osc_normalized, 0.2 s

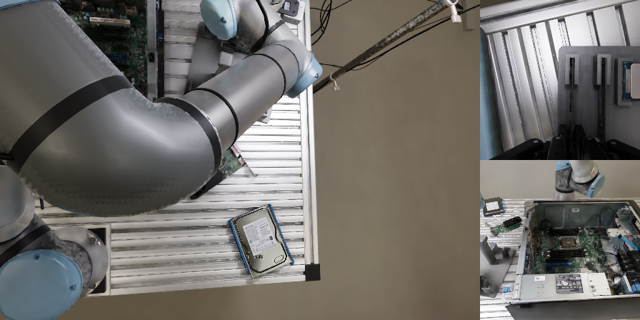R 391 514 36, 0 0 -100, -23 -97 0, 14. Camera 197 149 867, 20 7 -98, 98 -3 20

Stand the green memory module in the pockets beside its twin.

[0.000, 0.000, 0.000, 0.000, 0.000, 0.000, 0.54]
